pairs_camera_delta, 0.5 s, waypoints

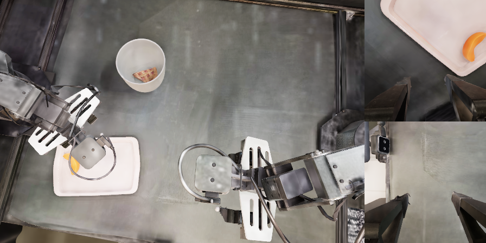R 79 129 479, -38 33 86, 10 -91 39, 52. L -231 17 605, 0 24 97, -70 69 -17, 42. Camera 698, 0 -24 -97

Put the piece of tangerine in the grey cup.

R: position x=+0 y=+0 z=+0 rotation rx=+0.0 ry=-0.1 rz=+0.0 grip=+1 | L: position x=-55 y=+77 z=+7 rotation rx=-0.1 ry=+5.3 rz=+19.6 grip=-1
